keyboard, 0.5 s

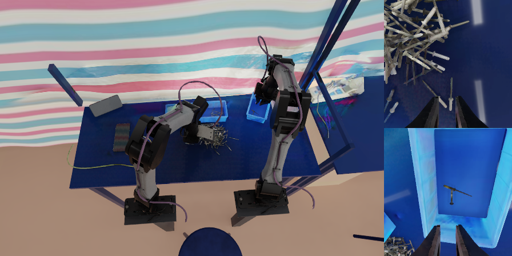R 295 880 612, -16 99 1, 93 15 -33, 13. L -15 926 445, 6 100 0, -13 1 -99, 14. Camera 973, -2 88 48, 100 2 0

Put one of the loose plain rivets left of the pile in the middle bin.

R> d1 r10 L> d1 f12 w1 i1 e1 j1 x1
